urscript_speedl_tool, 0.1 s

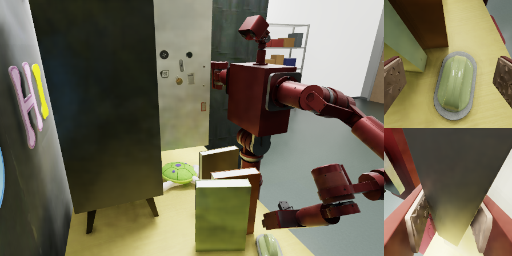R 52 144 1230, 65 45 -61, -68 0 -73, 27. L 263 523 568, -16 73 67, 99 8 15, 68. Camera 677, 0 34 94, 100 0 0

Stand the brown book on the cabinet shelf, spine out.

speedl(in_tool([0.000, 0.000, 0.000, 0.00, 0.00, 0.00]), a=5) # right
rq_move(255) # right
speedl(in_tool([0.021, 0.063, 0.085, 0.85, 0.76, -0.50]), a=5) # left
rq_move(19) # left
